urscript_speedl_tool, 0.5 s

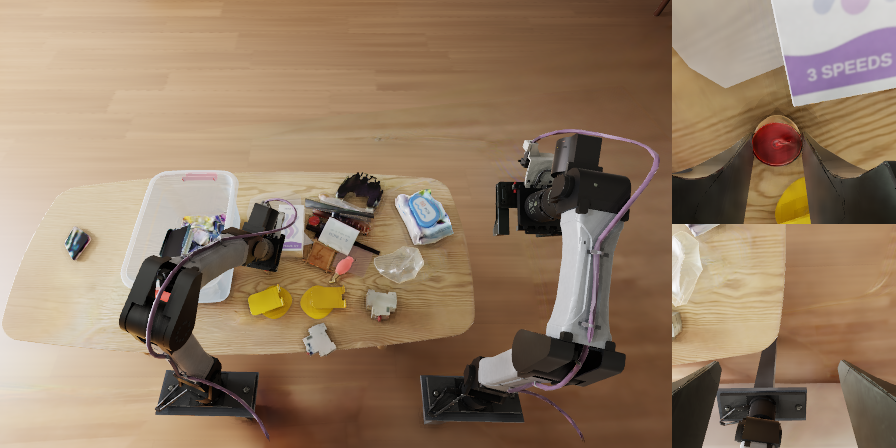R 379 659 400, 1 89 45, 100 0 -3, 87. L -186 936 453, 7 91 41, 98 1 -20, 35. Camera 961, 0 85 53, 100 0 0

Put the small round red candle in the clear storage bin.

speedl(in_tool([0.000, 0.000, 0.000, 0.00, 0.00, 0.00]), a=5) # right
rq_move(0) # right
speedl(in_tool([0.018, -0.001, -0.046, 0.01, 0.01, -0.02]), a=5) # left
rq_move(255) # left
